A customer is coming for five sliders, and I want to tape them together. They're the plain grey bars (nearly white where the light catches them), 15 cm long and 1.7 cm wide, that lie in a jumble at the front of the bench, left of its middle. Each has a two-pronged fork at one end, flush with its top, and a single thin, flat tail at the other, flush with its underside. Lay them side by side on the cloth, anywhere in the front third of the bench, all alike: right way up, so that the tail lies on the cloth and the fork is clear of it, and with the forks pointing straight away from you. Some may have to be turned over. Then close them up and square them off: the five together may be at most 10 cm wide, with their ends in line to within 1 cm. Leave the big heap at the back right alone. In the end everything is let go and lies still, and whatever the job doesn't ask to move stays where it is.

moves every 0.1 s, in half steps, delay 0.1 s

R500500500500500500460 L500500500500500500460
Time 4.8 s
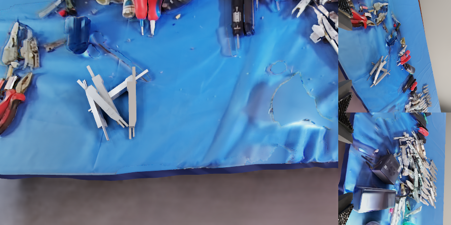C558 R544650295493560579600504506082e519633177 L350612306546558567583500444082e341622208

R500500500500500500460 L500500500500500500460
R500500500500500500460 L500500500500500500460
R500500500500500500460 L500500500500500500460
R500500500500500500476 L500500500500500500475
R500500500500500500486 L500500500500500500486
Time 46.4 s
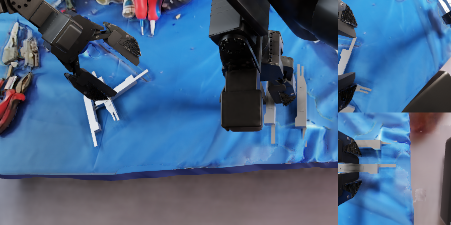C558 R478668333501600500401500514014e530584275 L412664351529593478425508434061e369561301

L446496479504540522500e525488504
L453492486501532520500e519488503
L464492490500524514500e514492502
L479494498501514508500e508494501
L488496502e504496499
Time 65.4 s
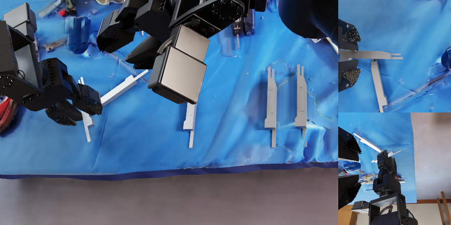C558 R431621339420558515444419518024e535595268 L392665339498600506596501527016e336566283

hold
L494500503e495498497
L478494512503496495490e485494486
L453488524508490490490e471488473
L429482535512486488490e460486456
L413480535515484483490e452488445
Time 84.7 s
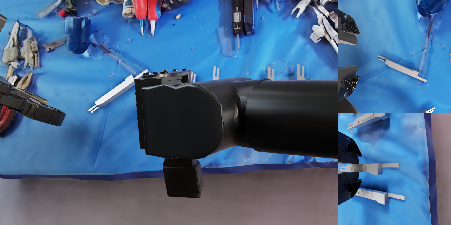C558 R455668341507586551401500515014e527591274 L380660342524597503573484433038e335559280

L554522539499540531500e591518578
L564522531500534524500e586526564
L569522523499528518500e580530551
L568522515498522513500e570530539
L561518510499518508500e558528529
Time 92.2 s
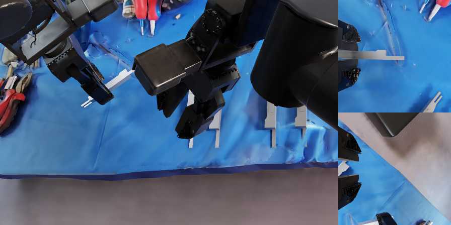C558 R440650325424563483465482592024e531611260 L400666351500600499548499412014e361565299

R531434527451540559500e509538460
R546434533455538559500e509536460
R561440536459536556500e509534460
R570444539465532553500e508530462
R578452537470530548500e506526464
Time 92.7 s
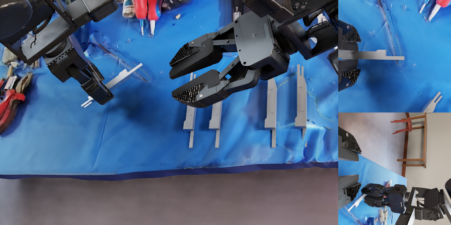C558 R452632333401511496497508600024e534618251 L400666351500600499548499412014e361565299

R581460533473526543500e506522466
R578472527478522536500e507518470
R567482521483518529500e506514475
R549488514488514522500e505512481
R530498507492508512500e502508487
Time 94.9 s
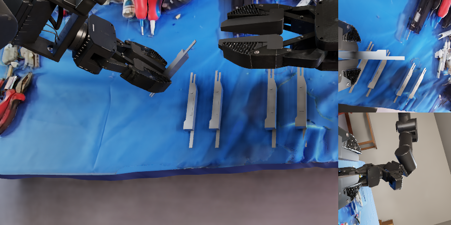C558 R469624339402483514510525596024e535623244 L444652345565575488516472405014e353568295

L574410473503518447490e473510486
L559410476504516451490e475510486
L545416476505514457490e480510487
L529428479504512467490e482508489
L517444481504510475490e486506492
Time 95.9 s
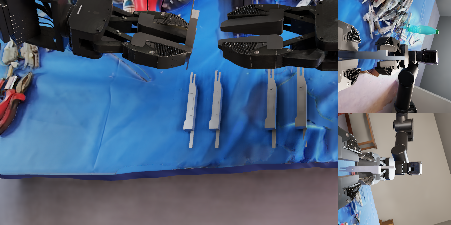C558 R469624339402483514510525596024e535623244 L457627339588542480490475404014e347570292

L499502496
L499502496
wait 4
R476498504e490504504
R435490511498500502500e475508508
R420486508e471510511
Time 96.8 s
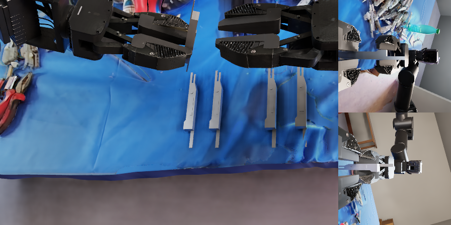C558 R464624341403483515511526596024e534623245 L457627339588542479489475404014e347570292

R456488502e485506505
R490494502
R500496502
R500496502
R500496502
R500496502
hold
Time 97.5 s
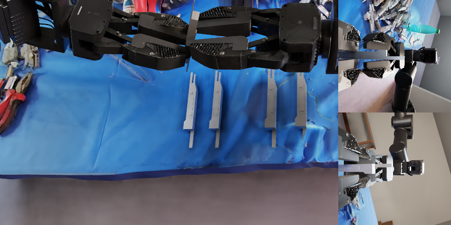C558 R458623341403482514509526596024e531624246 L457627339588542479489475404014e347570292

hold
hold
R500498500500502500475
R500500500500502500475
R500502498500500500483
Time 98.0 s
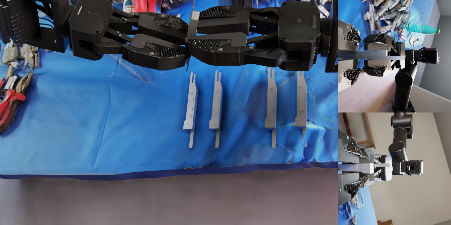C558 R458622341403482515510526596015e531624246 L457627339588542479489475404014e347570292

R502502498500500500485
R500502500500500500485
R500502500500500500485
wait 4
L500500502502500500526
L500500502502500500526
L500500500500500500522
L500502500500500500510
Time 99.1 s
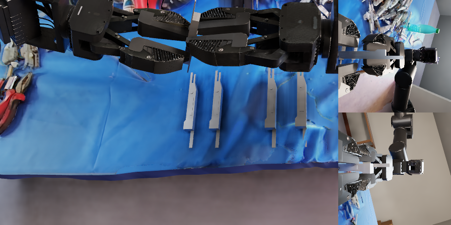C558 R458623341403482515510526596015e531624246 L457627339588542479489475404035e347570292

hold
hold
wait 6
L494520499503500508500e502498502
L480574499512504522500e507498505
L457632495523510541500e514496510
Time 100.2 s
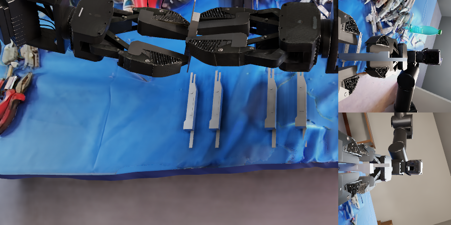C558 R458622341403482515510526596015e531624246 L456634339585549481490479403038e348570292

L433660499531514549500e518494511
L419652502531516549500e518494511
L424622505528516542500e516494509
L446574505519512527500e511496506
L478528502508506511500e505496503
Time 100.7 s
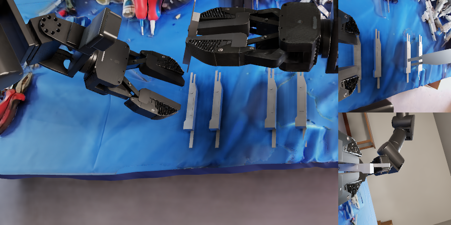C558 R458622341403482515510526596015e531624246 L438667340558580488482499402038e351569294

L496504501
hold
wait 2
R493500497502498498490e500498502
R479504494508494488490e501494508
R457508487516488477490e501486518
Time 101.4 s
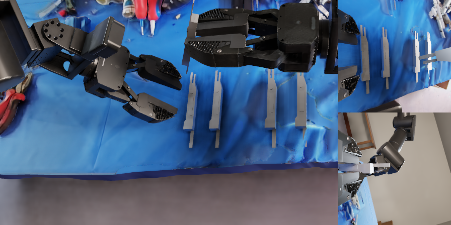C558 R456624340402486513509524597015e531623247 L438668340558581489481499402038e352569294

R440510480525482469490e503478528
R428518470534478460490e502472534
R422532463540472452490e503466540
R428540460546468447490e502458544
R440554458551464440490e502452546
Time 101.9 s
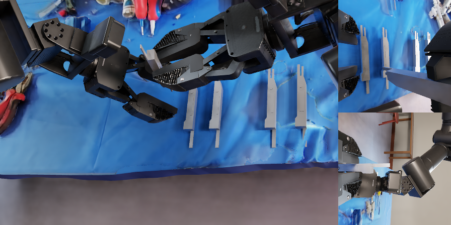C558 R438633332405530491487488598015e531614257 L438668340557581489481499402038e352569295

R456562459556460437490e504446546
R477570461558456437490e504442546
R501576469558454435490e503438542
R525578481558452435490e503438538
R545572492556452435490e504436534
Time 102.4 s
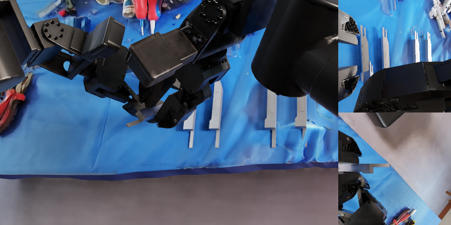C558 R436651325439579490441464573015e532602266 L438668341557581489481499402038e352569295

R563564501552454438490e505436530
R575554509547454441490e506438525
R582542518541458444490e503442520
R583532524536462449490e505448515
R577520523529468456490e506454511
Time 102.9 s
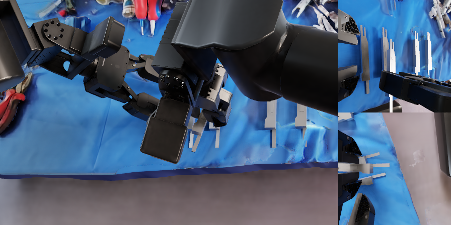C558 R457664330491598516405487527015e533587272 L438668341557581489481499402038e352569295

R569512521522476464490e505462507
R552506517516482473490e505472505
R530502511509488484490e502484502
R513500504503494495490e502494500
hold
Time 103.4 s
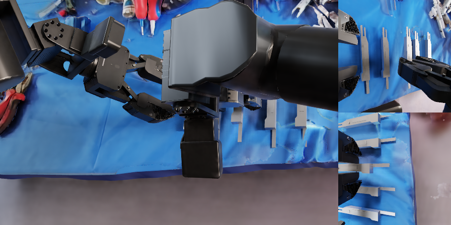C558 R466666333504597526401500514015e534582274 L438668341557581489481499402038e352569295

hold
hold
hold
R500512502e496506501
R502540500500502500490e492518499
R503550495e490522500
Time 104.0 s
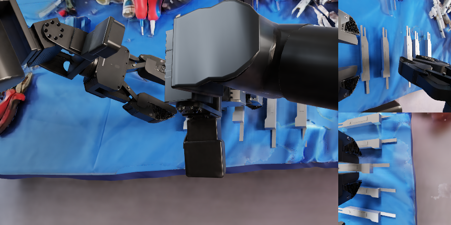C558 R466668334504596527401500515015e534582273 L438668341557581489481499402038e352569295

R501532492e492514499
R500510498
hold
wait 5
R498502500498500500514
R498500500498500500510
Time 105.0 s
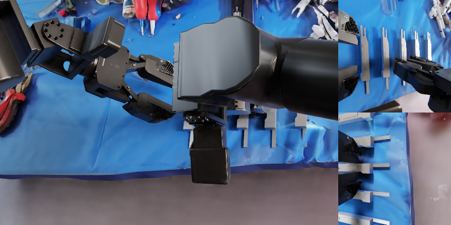C558 R466672333504597526401500515016e533584273 L438668341557581489481499402038e352569295

R500500498500500500508
hold
hold
R504500501
hold
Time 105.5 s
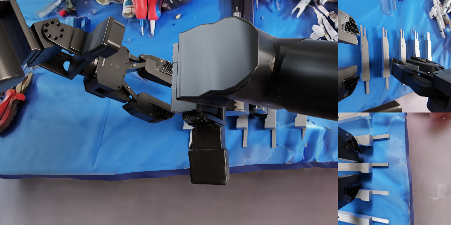C558 R466673332504597525401500515024e533584273 L438668341557581489481499402038e352569295

R502472502
R500444502
R495452507
R495480505
hold
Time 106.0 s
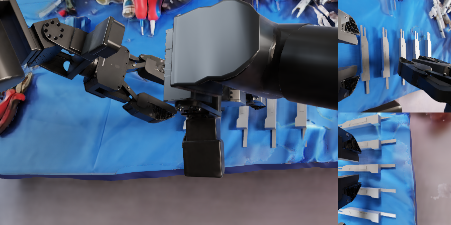C558 R466666333504597525401500516024e534582273 L438668341557581489481499402038e352569295

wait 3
R498498498497506505500e502504498
R493496497491524518500e514518487
R492494499482548536500e528536475
R502492500474568549500e541550458
R523490506467582556500e551558444
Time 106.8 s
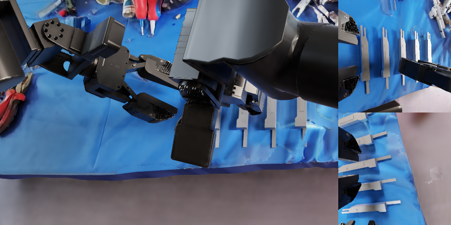C558 R465664332487598514413482546024e539587268 L438668341557581489481499402038e352569295

R552492509461592557500e555560434
R581494510458596552500e554556426
R602500503455592546500e551546422
R608504491458584540500e545534423
R605508488463572531500e539524430
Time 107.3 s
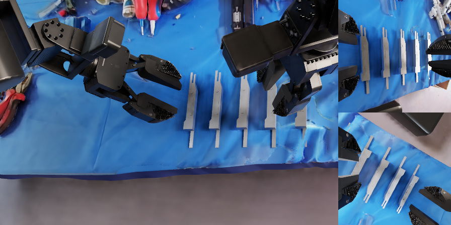C558 R486663331450586504486487598024e552599252 L438668341557581489481499402038e352569295

R582506484471552521500e527516447
R551504489484530513500e515508469
R519504495495512505500e506504487
R504504499
hold
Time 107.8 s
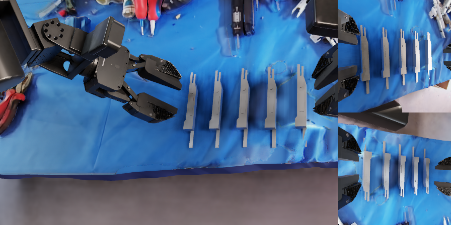C558 R497664329442581506512501599024e557602242 L438668341557581489481499402038e352569295

hold
hold
R498512500498500500516 L502504500
R494524501498500500516 L502510498
R490530500500500500512 L502516498498498502500
R489532498500500498505 L501520496
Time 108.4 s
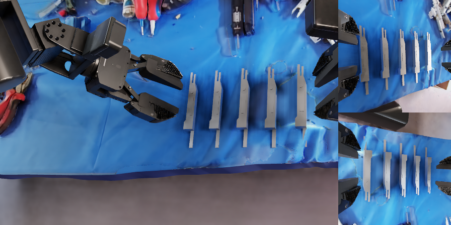C558 R497667329442581507512501599038e556603243 L438669341557581489482500402038e352569295

R489532498 L503518495
R487532498 L501518496
R493522497 L501512496
R492512499 L504512497
R490508502 L508512497
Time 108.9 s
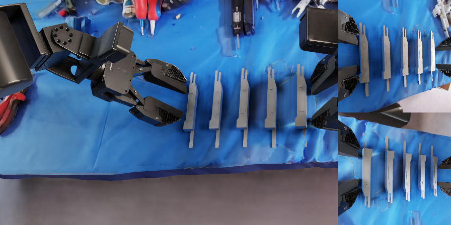C558 R495673329443582506512501599039e554605244 L440672340557582489482499402038e354571296

R478506502 L517508495
R474504502 L526504496
R470502501 L528502495
R472502501 L524502496
R474502502 L522502496
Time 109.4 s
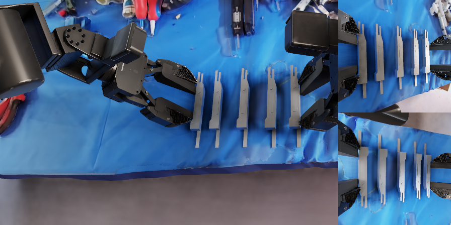C558 R489673330443582506512501599040e552606245 L445673339557582489482499402038e357571297

R478502502 L522502496
R484502501 L516502497
R484502501 L513502496
R484502501 L514502498
R484502499 L513502496
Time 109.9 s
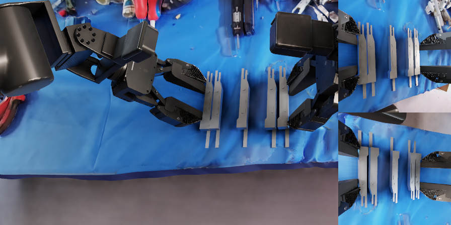C558 R485673331443582506512501599040e550607247 L449673339557582489482499402038e360572298

R486502500 L511502496
R486502500 L512502498
R486502500 L512502498
R488502500 L510502496
R487502498 L508502497
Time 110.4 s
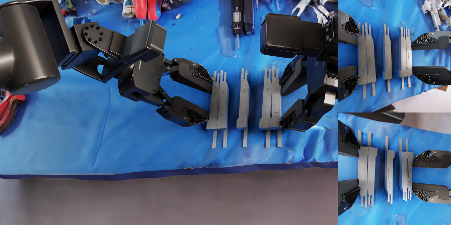C558 R482673331443582506512501599040e549608248 L452673339557582489482499402038e361572299

R489502498 L508502497
R492502499 L508502497
R492502499 L508502497
R492502499 L506502499
R492502499 L506502497
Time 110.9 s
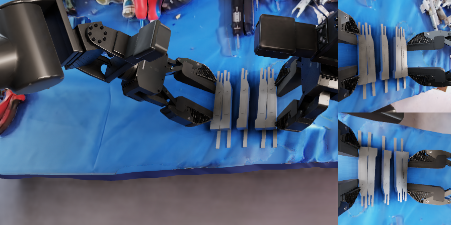C558 R481673331443582506512501599040e548608248 L453673338557582489482499402038e362572299

R492502499 L506502497
R492502499 L506502497
R492502499 L506502497
R492502499 L506502497
R494502499 L506502497
